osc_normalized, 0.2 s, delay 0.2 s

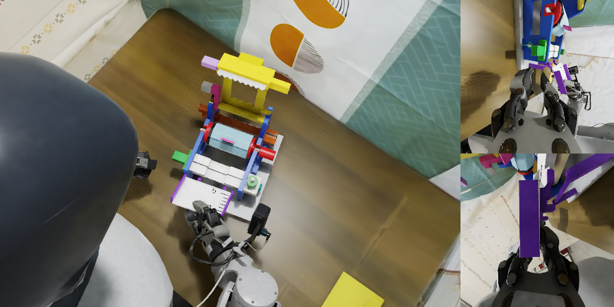R 257 -21 156, 44 82 -37, -48 -13 -87, 5. L 280 128 121, 51 -69 -51, 20 -48 86, 13. Camera 113 -203 1105, 28 19 -94, 55 -83 0

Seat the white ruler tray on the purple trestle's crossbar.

[0.010, -0.002, -0.014, 0.000, 0.000, 0.000, 1.00, 0.000, 0.000, 0.000, 0.000, 0.000, 0.000, 0.80]
